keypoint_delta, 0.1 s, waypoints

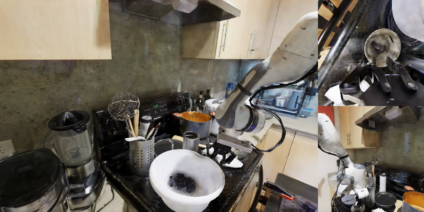R 284 495 640, -19 98 -8, -97 -17 18, 30. Camera 548, 1 31 95, 100 -3 0

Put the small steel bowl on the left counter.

R506491506497499504506498475
